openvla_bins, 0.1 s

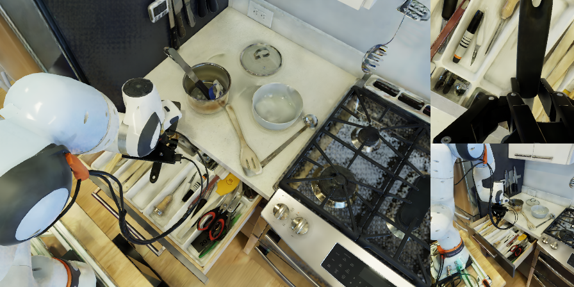R -180 30 1011, -1 45 89, -99 -12 5, 26. Camera 979, 0 -46 -89

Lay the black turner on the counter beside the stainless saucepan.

134 123 130 130 122 115 0
